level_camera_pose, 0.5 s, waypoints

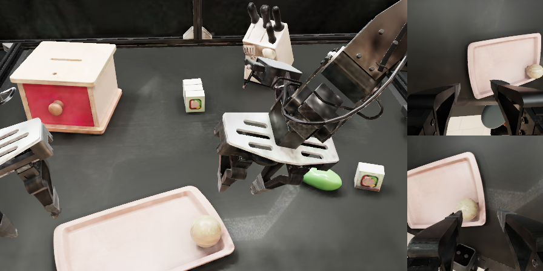R 46 393 416, -43 86 26, 89 37 24, 43. L -203 391 357, 32 94 12, 90 -34 27, 44. Camera 481, 0 60 80, 100 0 0
R511598354457586526589537524043 L449598339532594512590466527044

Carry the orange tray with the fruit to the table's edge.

R511599354457587526590537525044
